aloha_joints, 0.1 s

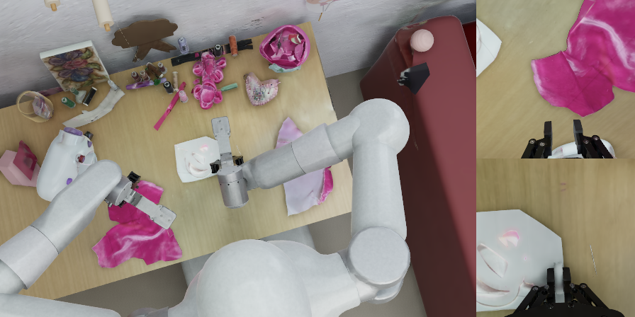R joints 67 20 -112 -106 131 -17 -73, 331 -25 18, 38 -2 -93, -7 -100 0, 8. L joints -104 57 128 -117 0 8 -63, 313 228 125, 0 0 -100, -66 75 0, 24. Camera 149 -8 1484, 12 -3 -99, -30 -95 0
[-1.820, 1.001, 2.234, -2.048, 0.008, 0.141, -1.096, 0.34, 1.165, 0.348, -1.961, -1.846, 2.279, -0.292, -1.273, 0.12]

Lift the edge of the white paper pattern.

[-1.820, 1.001, 2.234, -2.048, 0.008, 0.141, -1.096, 0.35, 1.197, 0.337, -1.990, -1.846, 2.320, -0.305, -1.257, 0.34]
